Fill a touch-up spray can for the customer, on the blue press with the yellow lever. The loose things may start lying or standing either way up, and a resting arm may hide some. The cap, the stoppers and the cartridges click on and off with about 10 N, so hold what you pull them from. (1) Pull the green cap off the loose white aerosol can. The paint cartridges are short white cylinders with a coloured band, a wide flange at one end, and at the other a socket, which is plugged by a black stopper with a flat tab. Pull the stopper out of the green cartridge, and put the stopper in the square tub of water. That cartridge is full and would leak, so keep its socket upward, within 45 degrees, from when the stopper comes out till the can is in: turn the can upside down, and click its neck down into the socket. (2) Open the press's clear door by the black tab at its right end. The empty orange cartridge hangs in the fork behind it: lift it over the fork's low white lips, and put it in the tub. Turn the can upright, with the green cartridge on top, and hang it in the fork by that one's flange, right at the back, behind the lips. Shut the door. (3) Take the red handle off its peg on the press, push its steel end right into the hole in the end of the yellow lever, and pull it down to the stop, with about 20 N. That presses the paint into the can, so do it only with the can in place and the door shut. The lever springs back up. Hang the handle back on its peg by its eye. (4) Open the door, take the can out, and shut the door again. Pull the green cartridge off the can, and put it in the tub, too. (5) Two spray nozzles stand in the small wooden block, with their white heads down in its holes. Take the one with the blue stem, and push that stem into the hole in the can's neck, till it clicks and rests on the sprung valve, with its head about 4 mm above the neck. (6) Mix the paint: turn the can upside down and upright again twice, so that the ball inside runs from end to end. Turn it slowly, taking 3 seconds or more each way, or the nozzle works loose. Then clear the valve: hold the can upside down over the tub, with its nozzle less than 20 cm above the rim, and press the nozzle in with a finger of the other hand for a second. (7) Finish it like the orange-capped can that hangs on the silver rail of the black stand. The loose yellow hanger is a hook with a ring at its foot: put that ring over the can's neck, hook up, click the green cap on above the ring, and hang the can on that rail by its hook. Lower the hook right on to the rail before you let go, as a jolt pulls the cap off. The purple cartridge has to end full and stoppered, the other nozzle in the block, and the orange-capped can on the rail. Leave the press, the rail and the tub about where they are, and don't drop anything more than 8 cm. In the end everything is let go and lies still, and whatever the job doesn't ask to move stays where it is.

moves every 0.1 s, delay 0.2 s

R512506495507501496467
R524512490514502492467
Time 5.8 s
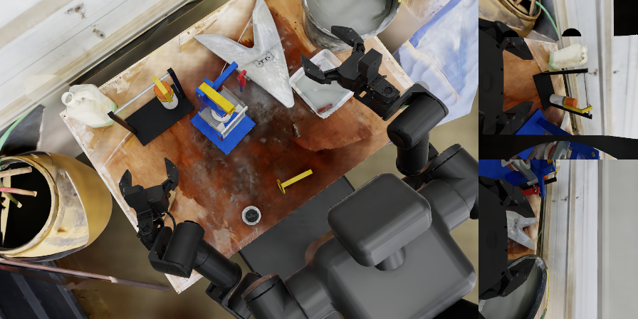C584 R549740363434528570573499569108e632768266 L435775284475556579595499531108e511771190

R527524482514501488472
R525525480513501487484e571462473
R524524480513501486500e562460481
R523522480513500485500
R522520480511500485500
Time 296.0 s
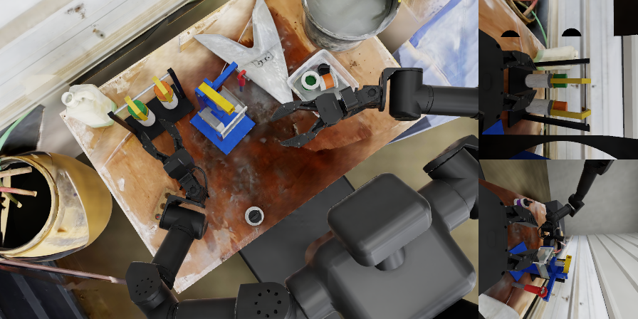C584 R526753300410525465464502593065e671726306 L435784311438520576578500563057e456731192

L505500494
L504500496
L502500498
hold
hold
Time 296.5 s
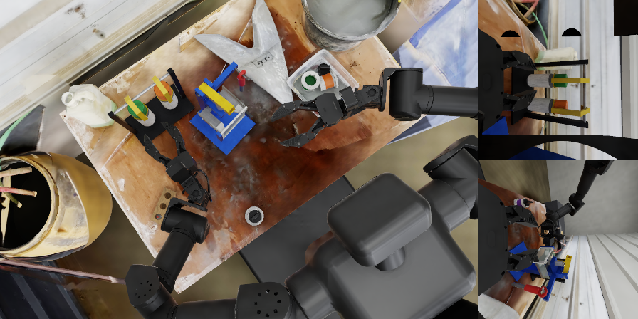C584 R526753300410525465464502593065e671726306 L436784309439520576578500563057e456730190

hold
hold
hold
hold
hold
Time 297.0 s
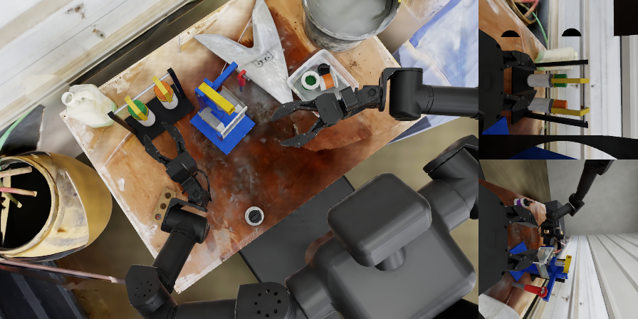C584 R526753300410525465464502593065e671726306 L437784309439520576578500563057e456730190

hold
hold
hold
hold
hold
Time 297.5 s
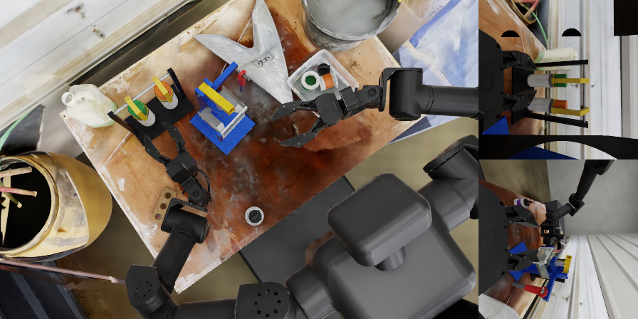C584 R526753300410525465464502593065e671726306 L437784308439520576578500563057e456730190

hold
hold
hold
hold
hold
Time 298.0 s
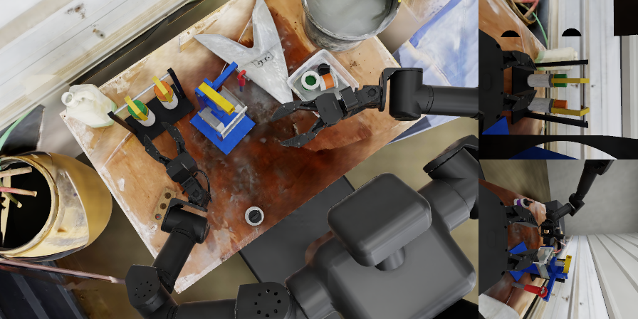C584 R526753300410525465464502593065e671726306 L437784308439520576578500563057e456730190

done
